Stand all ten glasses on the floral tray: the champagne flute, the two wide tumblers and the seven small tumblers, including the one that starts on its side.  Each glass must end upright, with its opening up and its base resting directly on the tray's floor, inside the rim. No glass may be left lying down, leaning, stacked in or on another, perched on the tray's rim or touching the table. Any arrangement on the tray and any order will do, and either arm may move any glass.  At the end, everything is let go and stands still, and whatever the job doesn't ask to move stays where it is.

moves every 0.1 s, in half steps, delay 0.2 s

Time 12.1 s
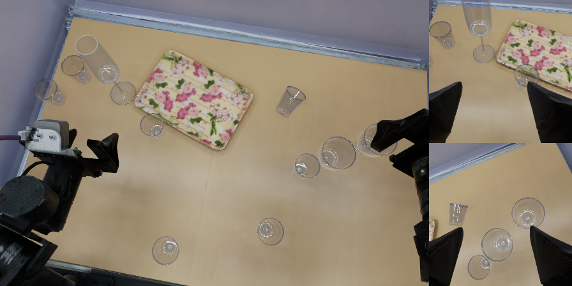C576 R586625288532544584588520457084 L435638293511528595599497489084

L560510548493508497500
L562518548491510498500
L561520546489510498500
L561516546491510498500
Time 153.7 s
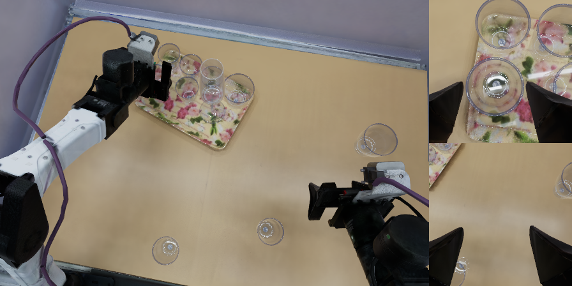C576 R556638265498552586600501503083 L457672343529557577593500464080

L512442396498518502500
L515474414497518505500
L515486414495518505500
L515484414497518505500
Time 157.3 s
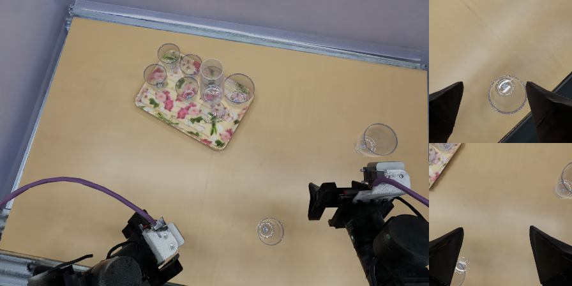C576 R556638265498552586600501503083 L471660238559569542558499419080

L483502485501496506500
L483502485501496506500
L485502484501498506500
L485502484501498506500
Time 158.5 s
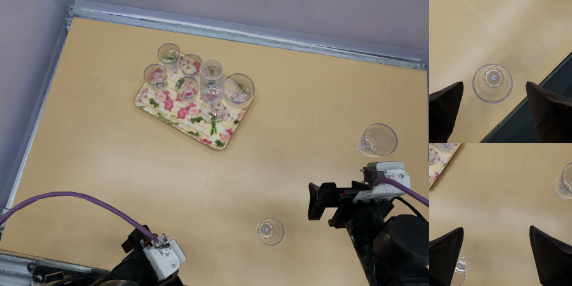C576 R556638265498552586600501503083 L470661230558571540557499418080

L496498501
hold
L502496500
L504494501
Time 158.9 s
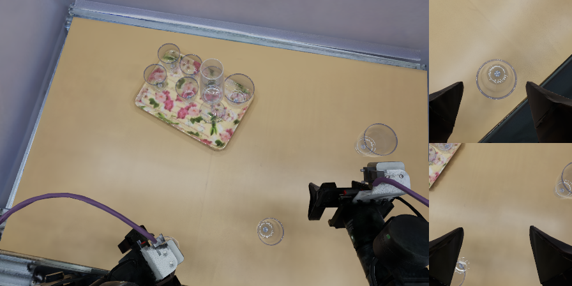C576 R556638265498552586600501503083 L468661231556572541558501419080

L504494501
L504494501
L504494501
L504494499
L504494501
L504494501
L504512501
L502530502
L504546501
L502558500
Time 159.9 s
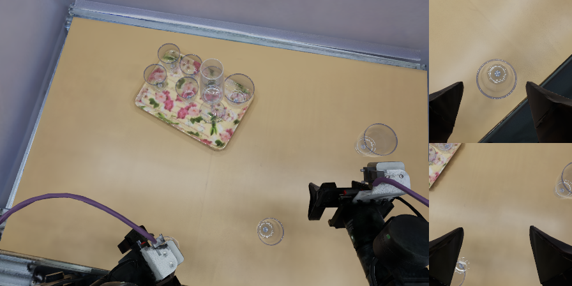C576 R556638265498552586600501503083 L469661231556572541558501419080

L502558500
L504548501
L504542501
L502538500
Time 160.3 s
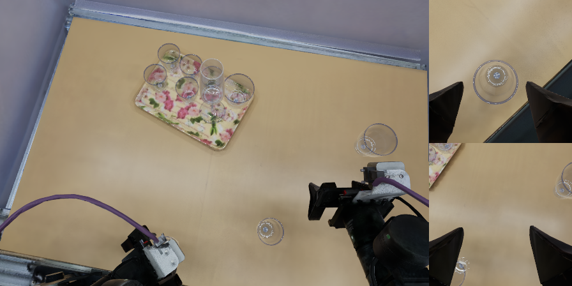C576 R556638265498552586600501503083 L469666231557571541558501419080

L500538500
L498540498
L496542499
L496540499
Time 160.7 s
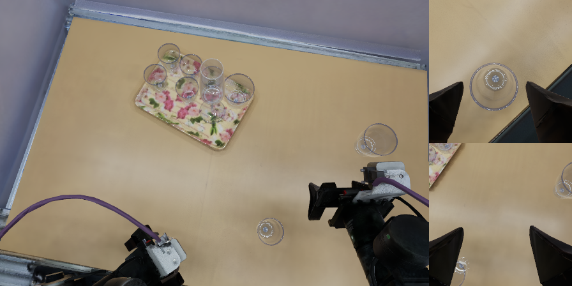C576 R556638265498552586600501503083 L470669231558571541558500419080

L496532499
L496526499
L494524499
L494524499
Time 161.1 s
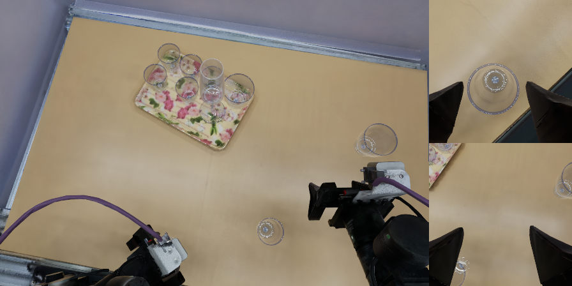C576 R556638265498552586600501503083 L470671231558570541558500419080

L492526499
L492522499
L496514499
L500504498
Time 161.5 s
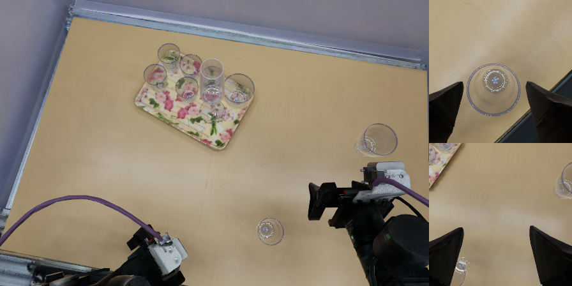C576 R556638265498552586600501503083 L469673231557571541558501419080

hold
hold
hold
hold
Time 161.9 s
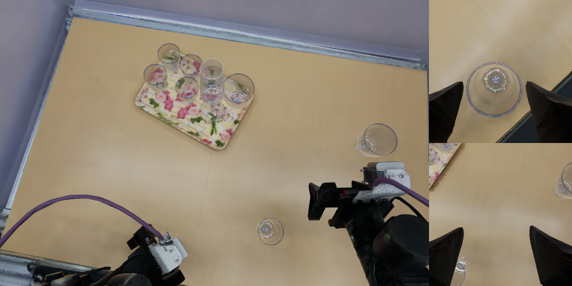C576 R556638265498552586600501503083 L469674231557571541558501418080

L498502500500498500464
L500500500500498500464
L500500500500498500474
L500500500500498500483
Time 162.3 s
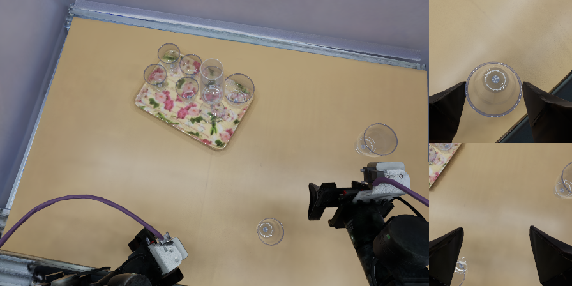C576 R556638265498552586600501503083 L469674231557572540558501418067

L500500500500500500483
L500500500500500500483
L500474500
L498448500
L498408498500498500490
L500370498
L494368534501488496490
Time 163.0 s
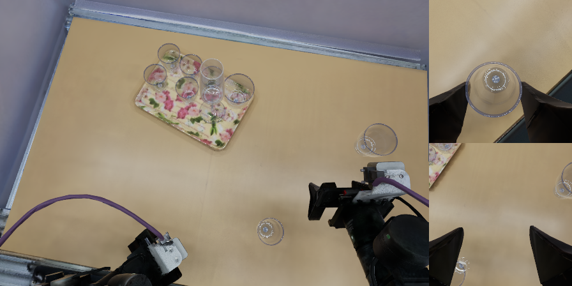C576 R556638265498552586600501503083 L469672230556573540557501418063

L478390569500480500490
L466434592499478506490
L466462594498484509490
L480474579497494507490
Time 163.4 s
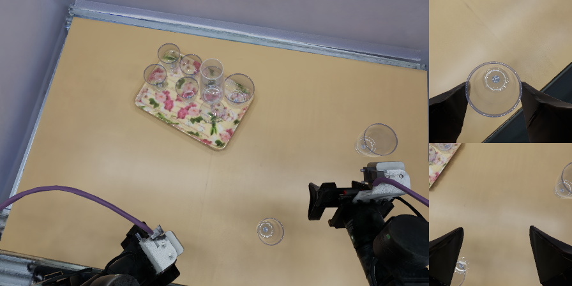C576 R556638265498552586600501503083 L470654237556569545564499423063

L491474575498498502490
L498466580502498500490
L503462585504496497490
L506460588503496495490
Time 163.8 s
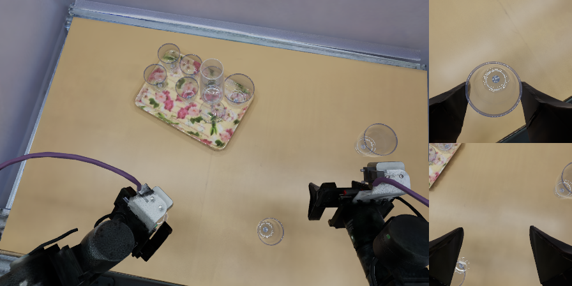C576 R556638265498552586600501503083 L464652252546573550573501432063

L507460592505496493490
L509458596506496491490
L510456598508494490490
L512456597508494490490
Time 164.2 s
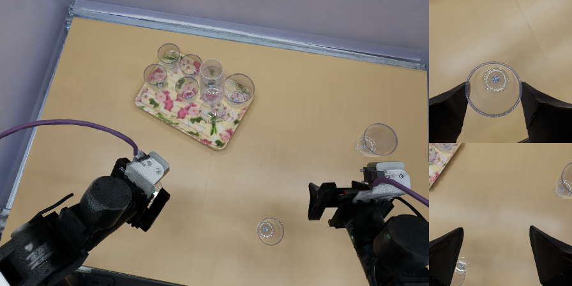C576 R556638265498552586600501503083 L462652265540576552578501438063

L512456599508494490490
L510458602508494490490
L509458602509492492490
L507458602511492492490
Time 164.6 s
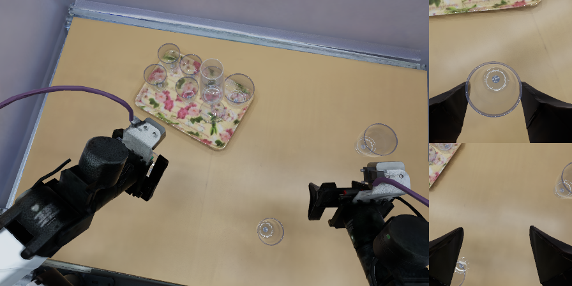C576 R556638265498552586600501503083 L460650279536576554583501444063

L507458602511492492490
L505460603511492492490
L505460603509492492490
L505464603509490494490
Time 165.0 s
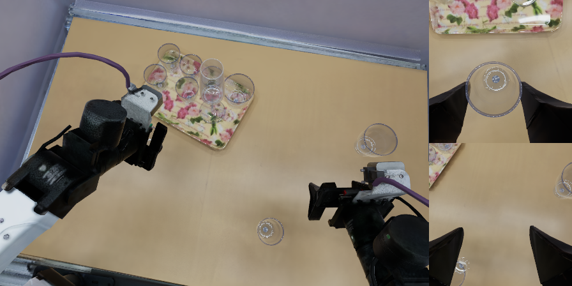C576 R556638265498552586600501503083 L459649294532575557587501450063

L504464601509490494490
L502470591507492495490
L500472569505494495490
L503484552506496497490
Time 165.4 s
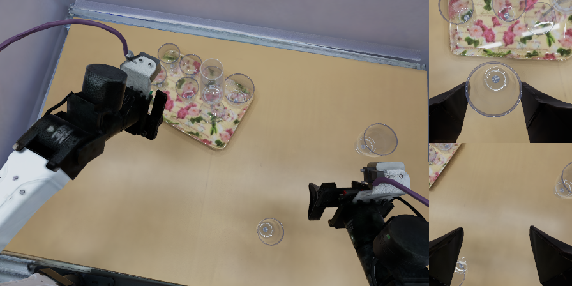C576 R556638265498552586600501503083 L459648309529574561590501456063

L507494537
L512500532504500497490
L512498532505498495490
L513488536507498495490
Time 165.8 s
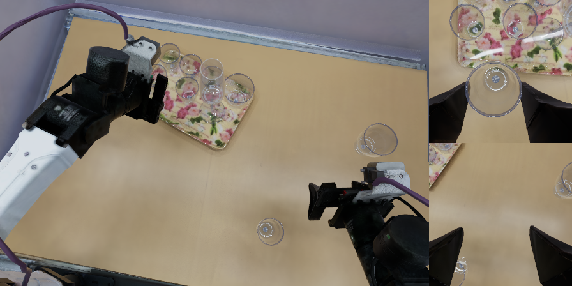C576 R556638265498552586600501503083 L459650316527574561591501459063

L511478537511498494490
L511474537511498494490
L510476535511498492490
L510478535509498492490
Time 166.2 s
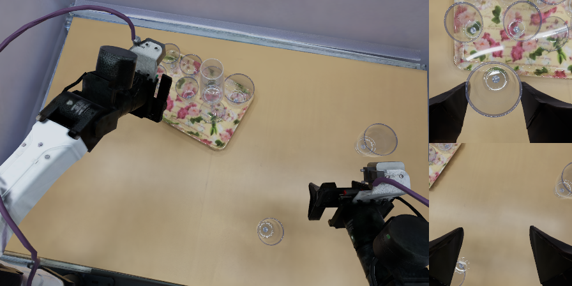C576 R556638265498552586600501503083 L460653318526576560591501459063

L510478533509498492490
L507474529509498494490
L508470523511498494490
L506466521511498494490
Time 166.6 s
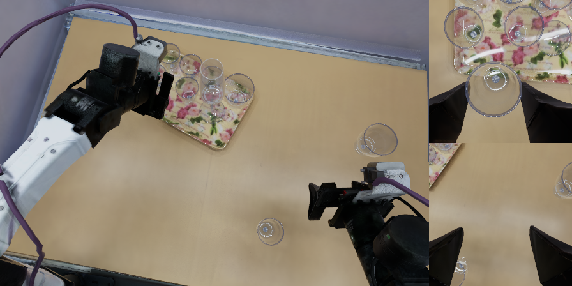C576 R556638265498552586600501503083 L461655321526576560591501459063

L508466519511500492490
L505468517509500494490
L505468517509500494490
L505470515507498495490
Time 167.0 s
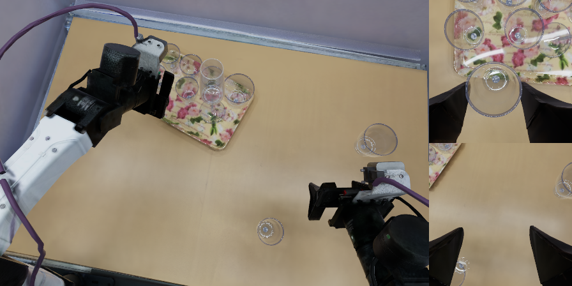C576 R556638265498552586600501503083 L461655321526575561591501459063

L504474513507498495490
L501484508
L500496500
hold
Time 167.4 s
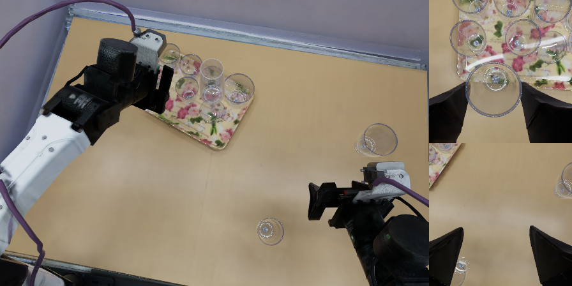C576 R556638265498552586600501503083 L462652323527572563592501460063

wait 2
L503528506
L506554513
L509566515
L506586511
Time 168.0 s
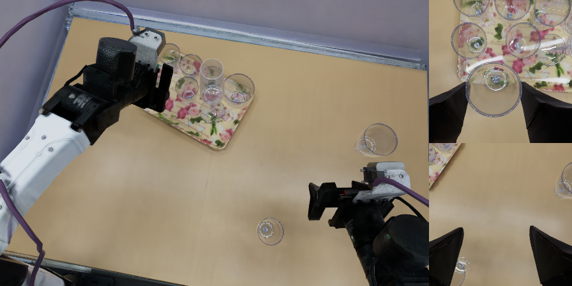C576 R556638265498552586600501503083 L462651324528571565592500460063

L505590507492502503490
L503584504494502503490
L502572502
L502556500
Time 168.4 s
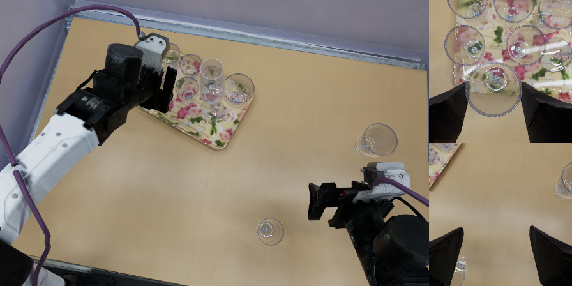C576 R556638265498552586600501503083 L463659327528571565592500460063

L500550500
L500548498
L499554496494502503490
L499558492492502503490
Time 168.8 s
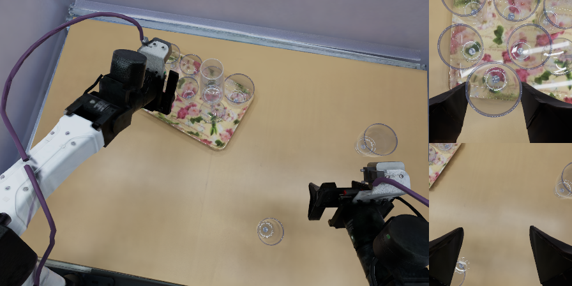C576 R556638265498552586600501503083 L463663328528570566592500460063

L498558490492502503490
L498558490492502503490
L498550490492502503490
L499544492492502503490
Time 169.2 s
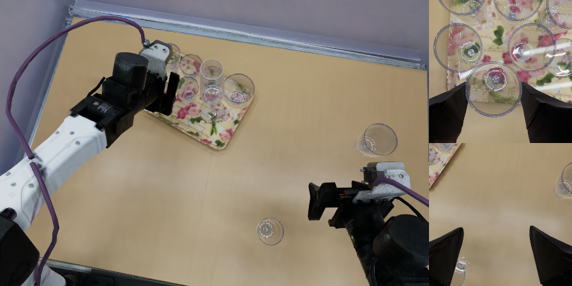C576 R556638265498552586600501503083 L463666328528570566592500460063

L498540490492502503490
L496538489492502503490
L496536489492502503490
L496538489492502503490
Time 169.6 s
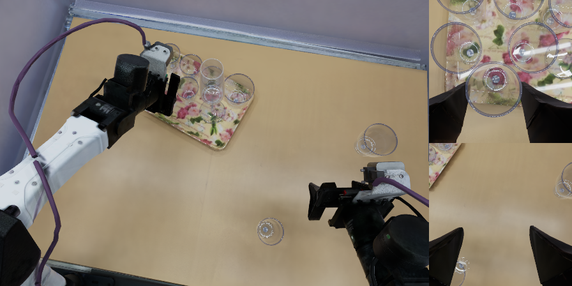C576 R556638265498552586600501503083 L463668328528569566592500460063

L496534489492502503490
L498524490494502503490
L499510496
hold
